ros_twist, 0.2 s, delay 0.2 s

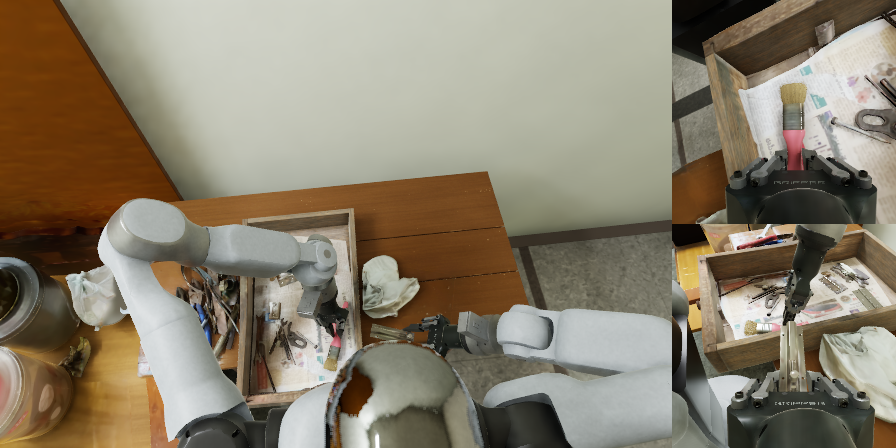R 211 -117 129, 19 64 -75, 96 -29 0, 32. L 246 37 26, -34 -16 -93, 29 92 -26, 18. Camera -1 56 1182, 44 -3 -90, -6 -100 0

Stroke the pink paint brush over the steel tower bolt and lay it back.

right_twist: {linear: {x: 0.000, y: 0.000, z: 0.000}, angular: {x: 0.00, y: 0.00, z: 0.00}}
right_gripper: {position: 0.000}
left_twist: {linear: {x: 0.003, y: 0.001, z: 0.000}, angular: {x: -0.01, y: -0.03, z: 0.00}}
left_gripper: {position: 0.033}
